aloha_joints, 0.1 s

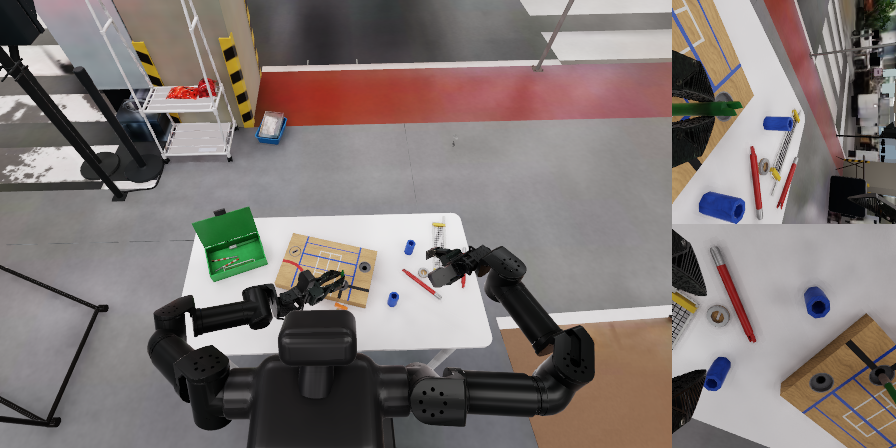R joints -121 -94 126 -111 5 -13 55, 430 -385 206, 34 25 -91, 79 45 42, 69. L joints -54 48 -94 -111 56 1 17, 440 -65 127, 55 -76 -35, -81 -59 0, 13. Camera -108 -42 1327, 55 -1 -84, -2 -100 -1
[-0.950, 0.837, -1.637, -1.941, 0.981, 0.011, 0.303, 0.14, -2.107, -1.634, 2.205, -1.931, 0.081, -0.233, 0.958, 0.73]

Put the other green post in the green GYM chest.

[-0.978, 0.860, -1.625, -1.998, 1.006, 0.045, 0.318, 0.00, -2.107, -1.634, 2.205, -1.931, 0.081, -0.233, 0.958, 0.74]
